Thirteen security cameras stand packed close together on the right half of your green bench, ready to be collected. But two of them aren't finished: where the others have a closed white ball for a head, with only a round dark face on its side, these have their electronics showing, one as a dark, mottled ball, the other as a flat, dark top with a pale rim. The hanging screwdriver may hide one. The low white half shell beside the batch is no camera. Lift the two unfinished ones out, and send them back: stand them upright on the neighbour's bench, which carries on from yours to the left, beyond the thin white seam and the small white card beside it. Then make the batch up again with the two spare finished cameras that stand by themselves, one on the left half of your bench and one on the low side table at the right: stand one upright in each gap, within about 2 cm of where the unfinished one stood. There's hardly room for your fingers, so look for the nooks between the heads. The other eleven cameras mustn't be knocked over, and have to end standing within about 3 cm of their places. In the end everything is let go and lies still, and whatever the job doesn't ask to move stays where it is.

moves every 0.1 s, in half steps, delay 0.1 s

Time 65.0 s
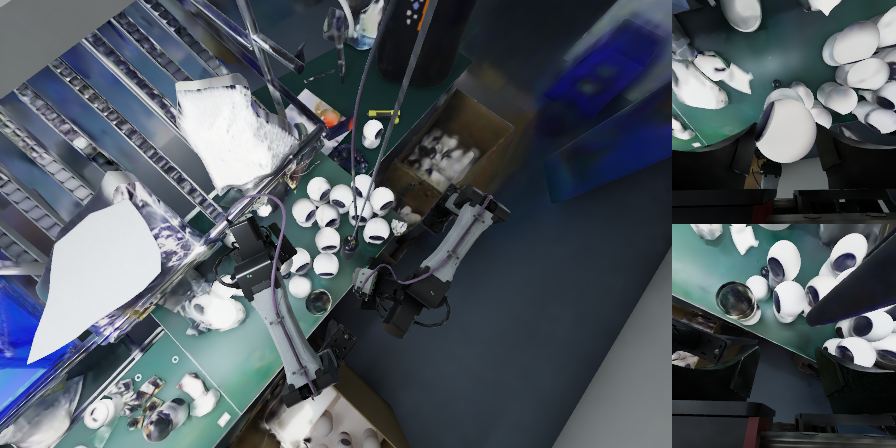C578 R518706256426560529529489595086 L457692270478593530581499559084

L526488554503510501490
L527492556504510503490
L534494573505514504490
L529494559505510504490
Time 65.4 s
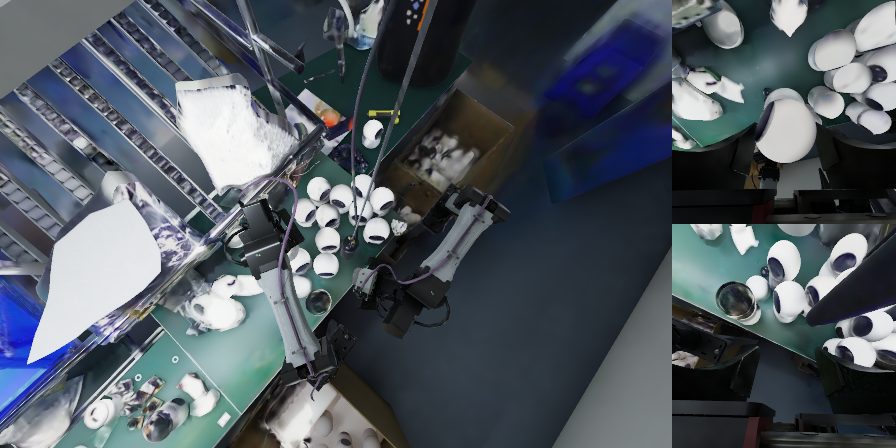C578 R518706256426560529529489595086 L461693280481593532585500553084

L522500554506508503490
L513502547509506504490
L509500552512506505490
L511502555512506505490
